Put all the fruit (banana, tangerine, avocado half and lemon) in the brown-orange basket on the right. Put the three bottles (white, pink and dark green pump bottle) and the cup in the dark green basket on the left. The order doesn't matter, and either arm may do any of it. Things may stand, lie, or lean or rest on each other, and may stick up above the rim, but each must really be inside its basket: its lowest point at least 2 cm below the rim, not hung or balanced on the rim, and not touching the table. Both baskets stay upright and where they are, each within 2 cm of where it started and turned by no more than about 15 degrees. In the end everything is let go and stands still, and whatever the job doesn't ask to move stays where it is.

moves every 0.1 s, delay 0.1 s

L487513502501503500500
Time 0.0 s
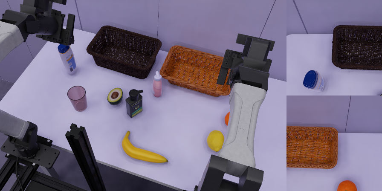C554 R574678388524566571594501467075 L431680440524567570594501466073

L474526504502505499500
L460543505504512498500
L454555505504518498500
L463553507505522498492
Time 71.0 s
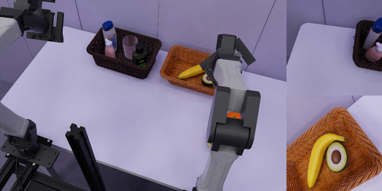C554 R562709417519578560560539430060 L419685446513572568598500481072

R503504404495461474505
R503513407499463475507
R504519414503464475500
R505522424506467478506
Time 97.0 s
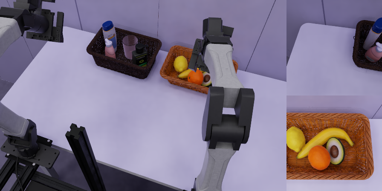C554 R558700417521582553593500464074 L419685446513572568598500481073

done
